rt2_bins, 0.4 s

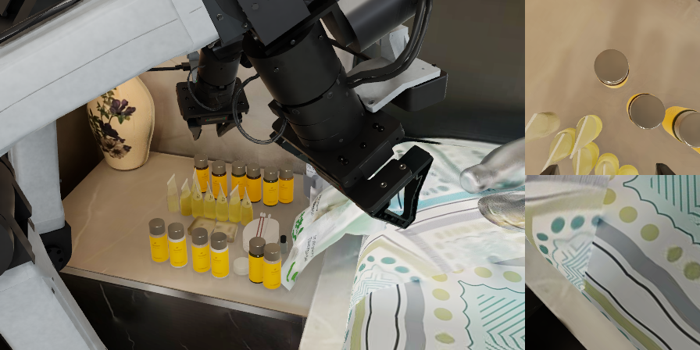R 276 -185 315, 51 2 -86, 3 -100 0, 98. L 320 268 154, 5 45 -89, 98 -19 -4, 38. Camera -34 -539 615, 42 74 -53, 87 -49 0

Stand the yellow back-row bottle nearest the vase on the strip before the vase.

0 128 128 128 128 128 128 0 133 134 114 129 127 150 156
